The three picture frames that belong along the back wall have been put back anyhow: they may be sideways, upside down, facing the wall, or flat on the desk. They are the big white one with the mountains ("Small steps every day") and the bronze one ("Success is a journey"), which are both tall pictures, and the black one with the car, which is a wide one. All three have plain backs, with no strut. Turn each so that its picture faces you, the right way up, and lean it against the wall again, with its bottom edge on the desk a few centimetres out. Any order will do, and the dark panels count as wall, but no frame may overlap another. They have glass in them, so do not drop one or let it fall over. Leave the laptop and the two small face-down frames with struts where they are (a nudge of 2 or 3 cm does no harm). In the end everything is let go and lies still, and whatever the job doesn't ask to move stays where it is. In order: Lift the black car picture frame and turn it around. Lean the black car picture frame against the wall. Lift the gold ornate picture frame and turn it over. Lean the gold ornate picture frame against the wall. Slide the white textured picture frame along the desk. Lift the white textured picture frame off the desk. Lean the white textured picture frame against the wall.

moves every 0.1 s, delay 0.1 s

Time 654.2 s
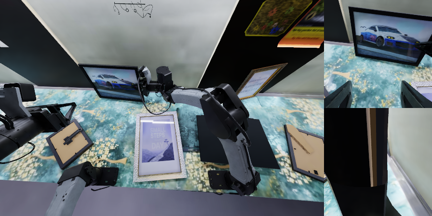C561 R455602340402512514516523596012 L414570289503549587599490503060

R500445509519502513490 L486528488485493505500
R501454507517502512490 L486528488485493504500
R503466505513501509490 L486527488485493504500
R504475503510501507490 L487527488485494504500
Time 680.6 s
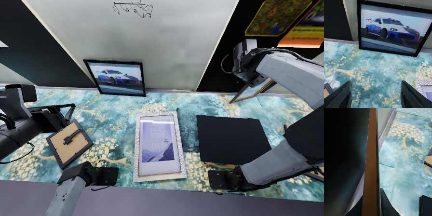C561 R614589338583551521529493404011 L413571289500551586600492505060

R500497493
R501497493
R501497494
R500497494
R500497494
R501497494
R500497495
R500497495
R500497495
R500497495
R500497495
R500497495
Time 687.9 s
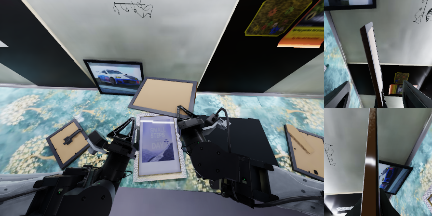C561 R512575290475514596513599489012 L475575275525507597502400506064

R487477496506498519490 L497497498501497496500
R487478496506498518490 L496497499501497497500
R485479495506498518490 L496498499
R486480495505498517490 L497499499
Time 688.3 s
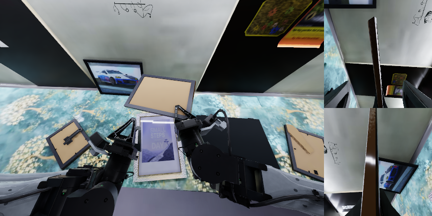C561 R510573290474511596509599492012 L475575274524506597498400506064

R489480495504498516490 L497500499
R493480496504498516490 L497500499
R493480497504498516490 L497500498
R493480497504498516490 L497501499
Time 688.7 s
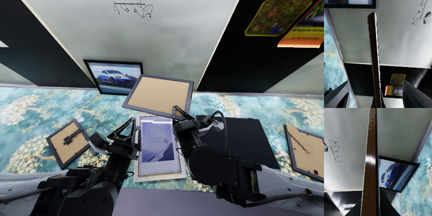C561 R509574289473510596508599492012 L475575274524505597497400506064

R493480497504498516490 L497501499
R493481497503498515490 L497501499
R493482497503498515490 L497501499
R493482497503498515490 L497501499
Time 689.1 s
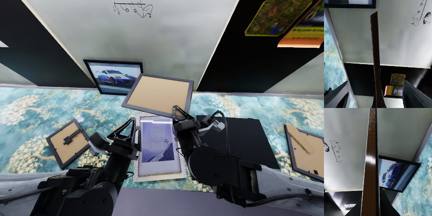C561 R509573289473509596508599493012 L475574274524505597497400506064

R494482497503498515490 L497501499
R493482497503498515490 L497501499
R493482497503498515490 L497501499
R494482497503498515490 L498501499
R494482497503498515490 L498502500
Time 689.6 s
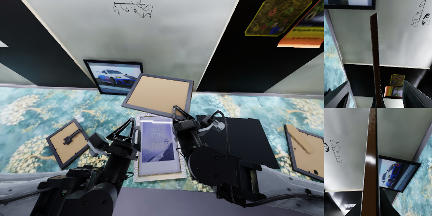C561 R509573289473509596508599493012 L475574274523505597497400506064

R493482497503498515490 L499502500
R493482497503498515490 L499502500
R493482497503498515490 L499502500
R494482497503498515490 L499502500
R493482497503498515490 L499502500
R494483497503498514490 L499502500
R494483497503498514490 L499502500
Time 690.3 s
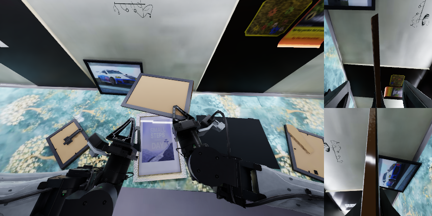C561 R508573289473509596507599493012 L475574274522505597497400505064

R494483497503498514490
R494483497503498514490
R494484497503498514490
R494484497503498513490
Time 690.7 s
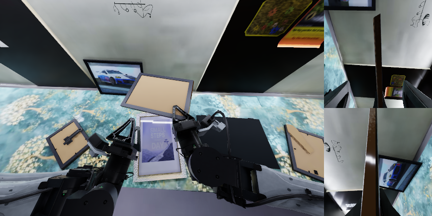C561 R508573289473509596506600493012 L475575274522505597497400505064

R494484497503499513490
R494484497503499513490
R494484498503499513490
R495483498503498513490
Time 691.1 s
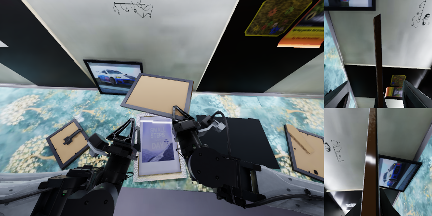C561 R508573289473508596506600493012 L475575274522505597498400505064

R495483498503498513490
R495483498503498513490
R495483498503498513490 L504498506500501500500
R495483498503498513490 L508496512500502499500
R495484498503498512490 L513495521500503499500
R495486498502499511490 L517495528500504498500
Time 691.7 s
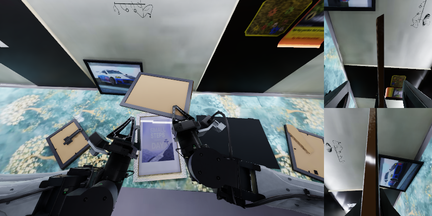C561 R508572289473507596504600494012 L475575276522505598498400505064

R496488499502499509490 L519496531500505498500
R497489499502499508490 L520496529500506498500
R497490500502499508490 L518494519500507498500
R497490500501499508490 L517492516501507497500
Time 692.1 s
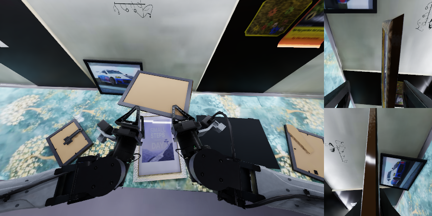C561 R508571289472506596501600494012 L477576286520507598499400507064

R497491500501499507490 L516489515501506496500
R497491500501499507490 L514489517502505496500
R497491500501499507490 L514488515502504496500
R497491500501499507490 L512486510502504496500
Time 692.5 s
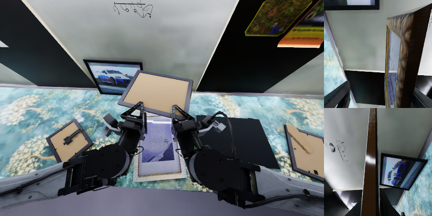C561 R508571289472506596501600494012 L479578291522508597500400508064

R497491500501499507490 L512486509502504496500
R497491500501499507490 L510486509502503496500
R497491500501499506490 L510486511502503496500
R497492500501499506490 L510487511502503497500
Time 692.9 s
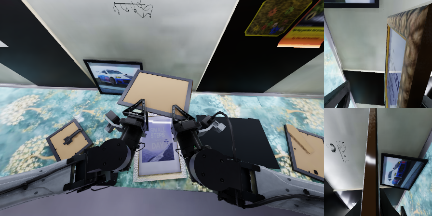C561 R508571289472505596500600495012 L480578293523508597499400508064

R498493500501499505490 L509489510502503497500
R498493500501499505490 L509490508502503498460
R498493500501499504490 L508490505502503498460
R498491500501499506490 L508494504501503500460
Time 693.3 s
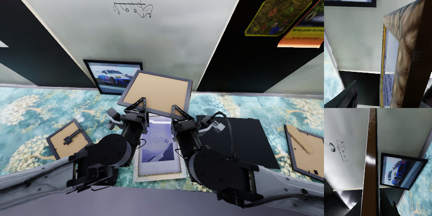C561 R507572289472506596501600495012 L481575295523505597496400507036

R499487499501499507490 L508499503500503501475
R498485499501499509490 L508501502500503502486
R498484500502499510490 L508501502499503501490
R498484500502499510490 L507501502499503501490
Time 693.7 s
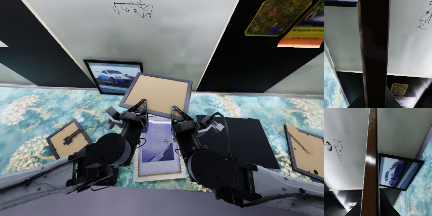C561 R507573289472507596504600494011 L481574295522504597496400506011

R498484499502499510490 L507501502499503501490
R498484499502499510490 L508501502499503501490
R498484499502499510490 L508501502499503501490
R498484500502499510490 L507501502499503501490
R498484500502499510490 L507501502499503501490
R498484500502499510490 L508501502499503501490
R498484499502499510490 L508501502499503501490
R498484500502499510490 L507501502499503501490
R498492500501499505540 L500496504500503498490
R498500499500499501540 L492491506501503496490
R501508489499499495537 L479486509503503494490
R505520479498499486510 L467476510505502490490
R508523478498500483505 L470474509506501490490
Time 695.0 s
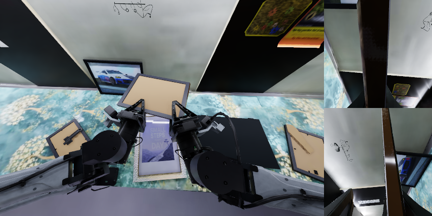C561 R506569287469502595493600496056 L476576297524506597497400507011

R515524474499502482500 L474473507506503491490
R519528470500504480500 L477475506507505492490
R519529468500504479500 L478476506507505493490
R527528481500505476500 L476476509506502497490
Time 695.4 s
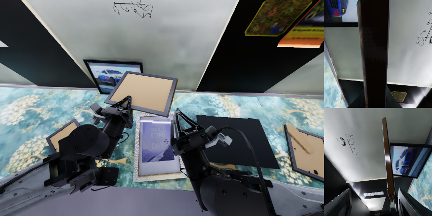C561 R507566276466500594489599496059 L464575300521506598495400507011

R534528494500505471500 L476474511505501501490
R541530510500503465500 L471474512503499506490
R542534519499500460500 L467472513503497508490
R533538520498499459500 L475467510504498506490
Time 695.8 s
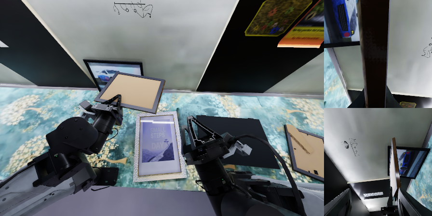C561 R516563274467502595492600495059 L453579304515513598505401513011

R530545518497497455500 L474462509505497506490
R528548515495494452500 L472460509504497508490
R523546511495494456500 L476459508506497505490
R526546509493493455500 L472458508506495507490
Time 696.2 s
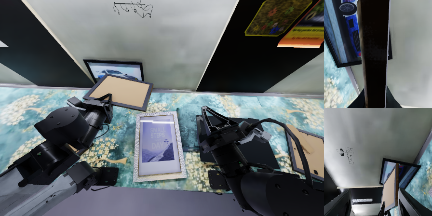C561 R527564281470508595509599494059 L441581306505524597518404522011

R528544507492492455500 L470460507504495509490
R524542505492493459500 L477459507506497507490
R526541502490492459500 L472458508506495509490
R528541500489491459500 L470460509504494511490
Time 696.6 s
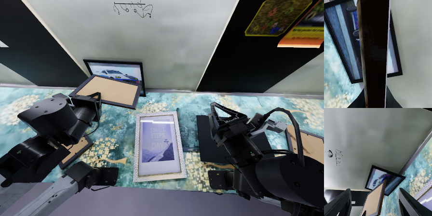C561 R536567284469516594531595494059 L429580307492532594529410533011

R526538499489493464500 L478460509506496508490
R528539496488493463500 L472459510505494510490
R528541494486491461500 L469460510505494512490
R525540494487493466500 L474459511506495509490
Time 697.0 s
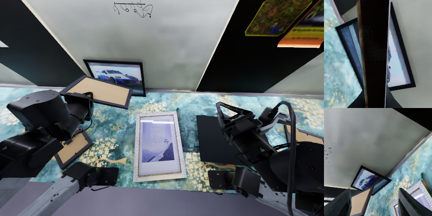C561 R543568286471523593546588493059 L421580308482539590537418543011

R528539492486493466500 L469459512506493511490
R527541489484491465500 L467459514505493513490
R526538490485493469500 L472458514507494511490
R527537488484493469500 L467458516507493512490
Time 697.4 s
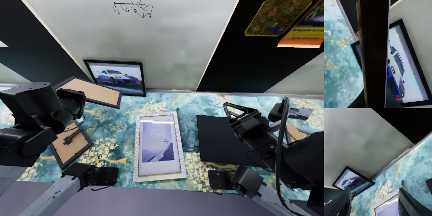C561 R552570288477531592563577490059 L411580309470545584543427554011

R525539485483491469500 L464458517506493514490
R525538486483493471500 L466458517507493513490
R525537485482493472500 L463458519507492514490
R524537484482491473500 L461458520507492515490
